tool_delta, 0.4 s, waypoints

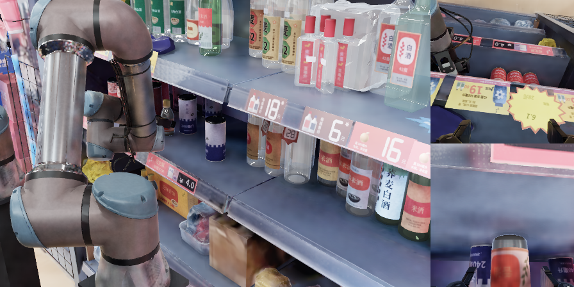R -164 555 1445, 63 42 65, -72 0 70, 74. L -416 217 1475, 35 87 36, -75 3 67, 88. Camera 947, 0 40 92, 100 0 0

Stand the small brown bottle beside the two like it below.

R498501515500500500496
